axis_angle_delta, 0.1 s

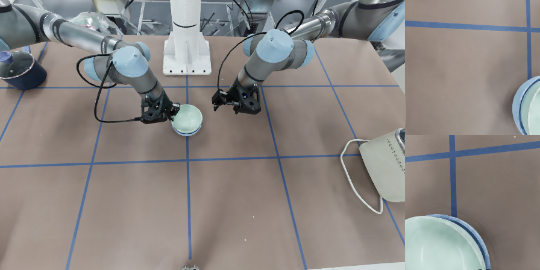R 439 -74 83, 0 24 -97, -1 -97 -24, 3. L 443 146 136, -1 -25 -97, -2 -97 25, 88. Camera 808 5 708, -42 7 -91, 6 100 5

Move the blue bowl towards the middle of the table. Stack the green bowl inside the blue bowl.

right position: 0.0 0.0 -0.5; gripper: 0.0
left position: 0.0 0.0 0.0; rotation: 0.76 -0.35 0.55 0.1; gripper: 8.7
